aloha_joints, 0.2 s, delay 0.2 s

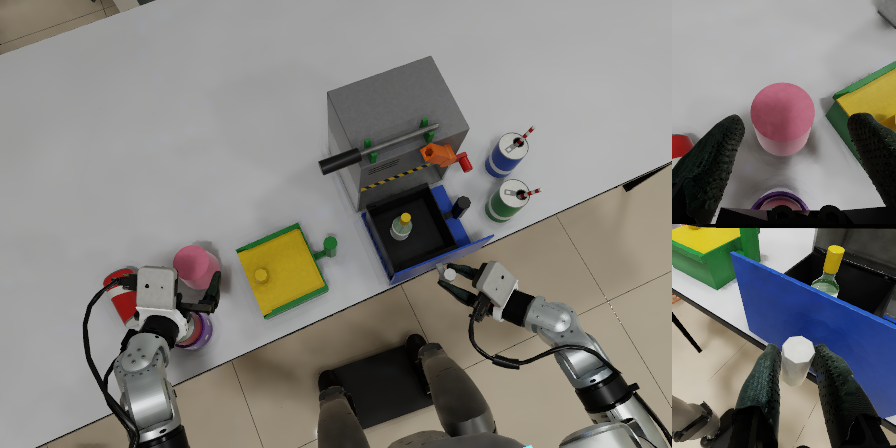R joints 18 -30 -1 -25 19 24 33, 261 -144 71, 71 57 -42, 63 -78 1, 21. L joints -37 66 -14 12 -42 49 -31, 387 249 117, 71 -33 -62, -41 -91 1, 74. Camera 175 81 869, 28 -10 -96, -33 -94 0
[-0.639, 1.155, -0.238, 0.209, -0.735, 0.863, -0.548, 1.00, 0.317, -0.529, -0.017, -0.430, 0.333, 0.412, 0.583, 0.28]

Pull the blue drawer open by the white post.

[-0.639, 1.155, -0.238, 0.209, -0.735, 0.863, -0.548, 1.00, 0.337, -0.533, -0.019, -0.440, 0.339, 0.403, 0.595, 0.00]
